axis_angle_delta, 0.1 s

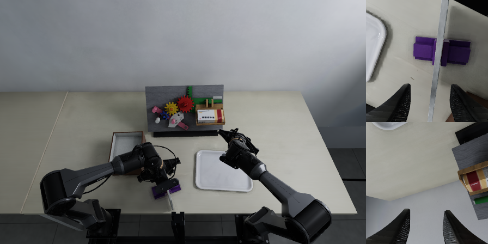R 307 -239 230, 69 -21 -70, 44 88 17, 37. L 150 57 184, 9 -14 -99, -42 89 -16, 44. Camera -168 -41 1030, 56 3 -83, 4 -100 -1

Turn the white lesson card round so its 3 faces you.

right position: 0.0 0.0 0.0; gripper: 3.8
left position: 0.1 0.1 1.1; rotation: -0.16 0.11 0.98 21.9; gripper: 4.4
